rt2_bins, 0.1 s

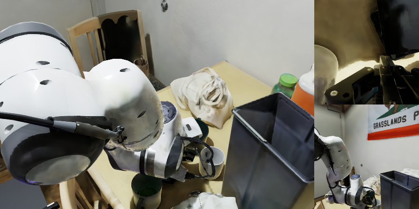R 620 34 18, 33 16 -93, -47 88 -2, 0. Camera 208 -417 782, 44 62 -65, 81 -58 0

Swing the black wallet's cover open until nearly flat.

0 128 128 128 128 128 127 255
